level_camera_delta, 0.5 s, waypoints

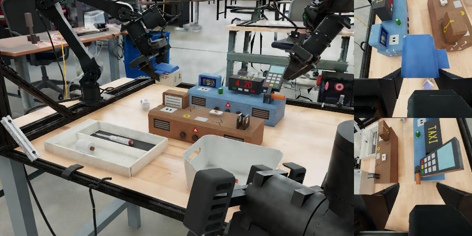R 340 265 963, -54 84 7, 52 27 81, 79. L -55 298 1118, 50 84 -21, -54 12 -83, 54. Camera 426, 0 38 92, 100 1 0

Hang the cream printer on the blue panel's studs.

R500500500500500500501 L517489572504502494459
